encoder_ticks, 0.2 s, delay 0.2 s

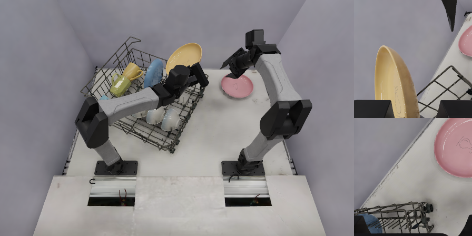R joints 4 95 97 -55 -9 53, 402 -214 249, 57 20 -80, -55 -63 -55, 44. L joints -52 95 74 4 -25 41, 378 -24 263, 86 -43 -26, -47 -51 -72, 13. Camera -191 10 855, 49 0 -87, 0 -100 0
2094,3133,3147,1423,1943,2653,44,1455,3132,2896,2092,1767,2514,13

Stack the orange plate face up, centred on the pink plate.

2181,3158,3286,1259,1903,2576,43,1410,3160,2860,2130,1635,2640,0
